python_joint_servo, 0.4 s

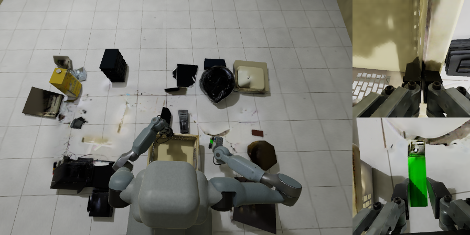R joints -54 13 -27 123 99 -16 47, 311 -309 192, 37 -2 -93, -4 -100 0, 22. L joints 45 -73 6 -83 -141 -27 -78, 379 3 120, -9 -40 -91, 100 -4 -8, 2. Camera 77 -9 1464, 33 0 -94, 4 -100 2
right.servo_j([-0.940, 0.220, -0.476, 2.146, 1.727, -0.276, 0.821])
right.gripper.move(0.022)
left.servo_j([0.785, -1.268, 0.098, -1.448, -2.468, -0.477, -1.367])
left.gripper.move(0.002)

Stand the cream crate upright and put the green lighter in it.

right.gripper.move(0.000)
left.servo_j([0.784, -1.264, 0.092, -1.452, -2.472, -0.471, -1.370])
left.gripper.move(0.040)
